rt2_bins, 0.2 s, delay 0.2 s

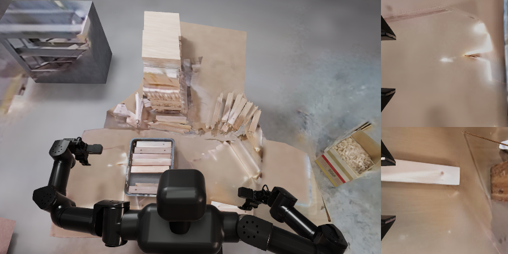R 185 -315 92, 7 47 -88, 99 -15 0, 66. L 393 560 132, -1 -5 -100, -100 1 1, 64. Camera -89 -27 1428, 48 0 -88, 2 -100 1

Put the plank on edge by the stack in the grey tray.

0 122 123 128 128 128 127 99 128 128 128 128 128 128 101
